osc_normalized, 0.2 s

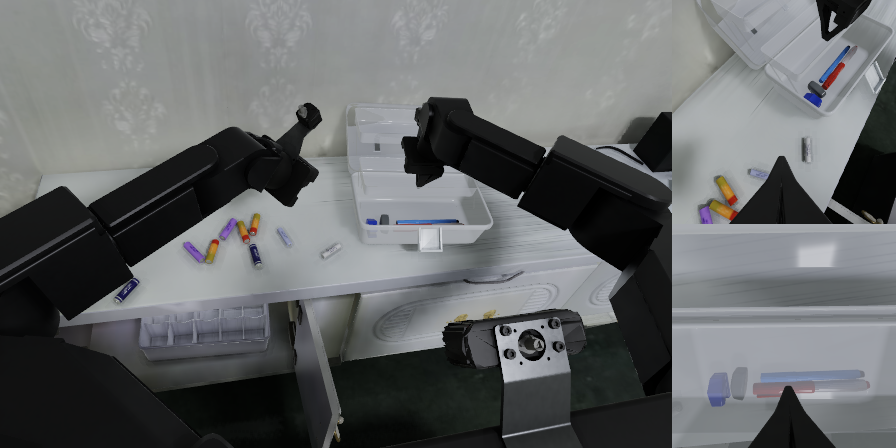R 695 -178 420, 11 -2 -99, -11 -99 0, 0. L 632 63 502, 42 -61 -67, -83 -56 0, 0. Base. Camera 81 193 1022, 64 -23 -73, -21 -97 12

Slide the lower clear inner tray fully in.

[-0.138, 0.009, -0.046, 0.008, 0.036, 0.003, 1.00, 0.000, 0.000, 0.000, 0.000, 0.000, 0.000, 1.00, 0.000, 0.000, -0.001]
